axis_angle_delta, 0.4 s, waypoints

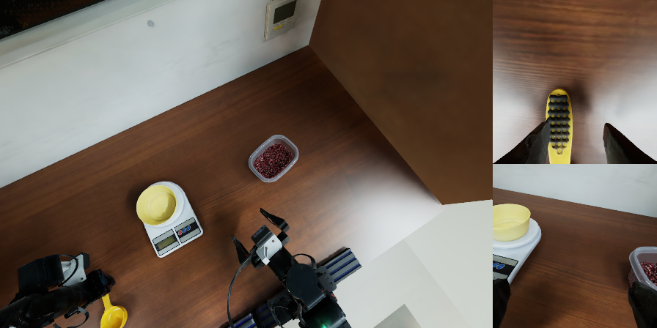R 237 -208 159, 94 19 -29, 22 -97 7, 89. L 299 238 31, 1 0 -100, 11 -99 0, 45. Camera 226 -196 726, 27 -14 -95, -49 -87 0

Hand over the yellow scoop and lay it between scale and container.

right position: 0.0 0.0 0.0; rotation: -0.15 -0.93 0.33 0.1; gripper: 8.8
left position: -0.8 0.4 -0.8; rotation: 0.22 0.91 -0.35 1.1; gripper: 4.6
